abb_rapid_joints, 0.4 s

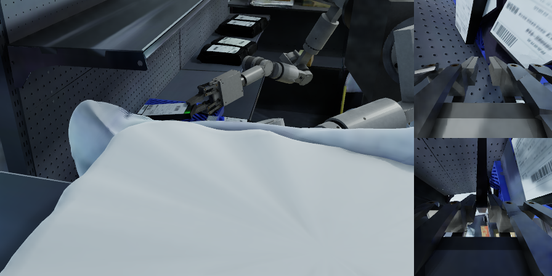R joints 109 -77 -106 -103 32 30 90, 606 -51 141, 70 70 -14, -17 -3 -99, 19. L joints 14 41 9 -59 25 -28 -20, 844 278 95, 47 -63 -62, -37 50 -78, 20. Torso joints 134. Base. Camera 486 1218 712, 5 -88 -47, -100 -6 0
T_ROB_R: MoveAbsJ [109.3,-77.1,-106.4,-103.1,32.0,30.0,90.4], vmax, fine, tool0;
T_ROB_R: g_MoveTo 18.6;
T_ROB_L: MoveAbsJ [14.4,40.6,8.6,-58.8,25.3,-27.6,-19.8], vmax, fine, tool0;
T_ROB_L: g_MoveTo 19.9;
Set_torso [133.8];
Set_base [0.0,0.0,0.0];

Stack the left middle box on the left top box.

T_ROB_R: MoveAbsJ [101.7,-68.3,-108.5,-102.2,37.2,17.2,90.9], vmax, fine, tool0;
T_ROB_R: g_MoveTo 0.0;
T_ROB_L: MoveAbsJ [14.7,40.6,8.5,-58.8,25.2,-27.5,-19.6], vmax, fine, tool0;
T_ROB_L: g_MoveTo 20.4;
